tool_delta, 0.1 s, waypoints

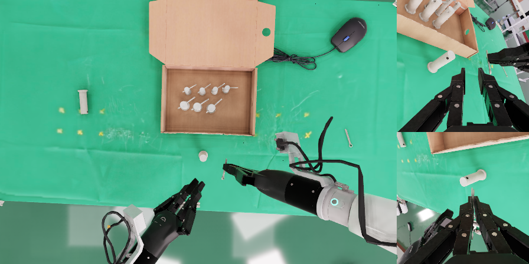R 60 757 -115, -64 76 13, 75 65 -12, 3. L -14 761 -158, 59 37 72, 67 -72 -17, 19. Camera 871, -1 100 -4, 100 1 0

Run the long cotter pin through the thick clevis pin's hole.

R498471531506504518497 L502499499501500499499
